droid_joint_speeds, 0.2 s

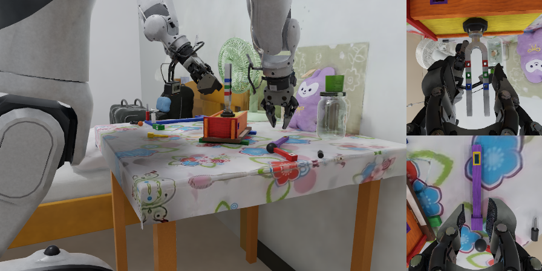R joints 10 -79 -54 -62 33 2 28, 539 -105 57, 26 19 -95, 60 -80 0, 29. L joints -27 -71 62 -114 147 -23 -21, 416 53 154, 51 -47 -72, 69 72 2, 48. Camera -22 -813 207, 41 89 -20, 91 -42 0

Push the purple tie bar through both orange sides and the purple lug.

[0.00, 0.00, 0.00, 0.00, 0.00, 0.00, 0.00, 0.75, -0.01, 0.01, 0.01, 0.00, 0.00, 0.01, 0.00, 0.60]
